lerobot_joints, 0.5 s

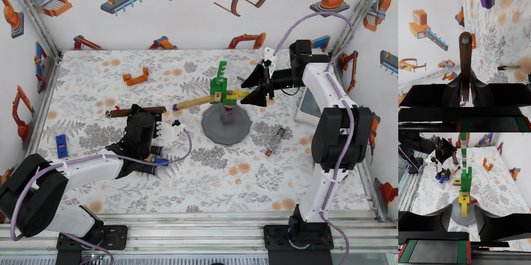R joints 1 111 95 -58 -73 -71, 399 -150 199, 7 96 -29, 100 -8 -2, 59. L joints -37 81 33 24 -35 81, 363 187 151, 94 0 -35, -35 6 -93, 18. Camera -177 -3 948, 50 -1 -87, 0 -100 1
{"right_j1.pos": 1.4, "right_j2.pos": 111.4, "right_j3.pos": 94.8, "right_j4.pos": -57.8, "right_j5.pos": -73.0, "right_j6.pos": -71.5, "right_grip.pos": 64, "left_j1.pos": -37.1, "left_j2.pos": 80.7, "left_j3.pos": 32.6, "left_j4.pos": 23.9, "left_j5.pos": -34.6, "left_j6.pos": 81.4, "left_grip.pos": 20}

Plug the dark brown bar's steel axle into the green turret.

{"right_j1.pos": 1.0, "right_j2.pos": 110.8, "right_j3.pos": 91.3, "right_j4.pos": -55.8, "right_j5.pos": -73.9, "right_j6.pos": -73.1, "right_grip.pos": 65, "left_j1.pos": -37.1, "left_j2.pos": 80.7, "left_j3.pos": 32.6, "left_j4.pos": 23.9, "left_j5.pos": -34.6, "left_j6.pos": 81.4, "left_grip.pos": 0}
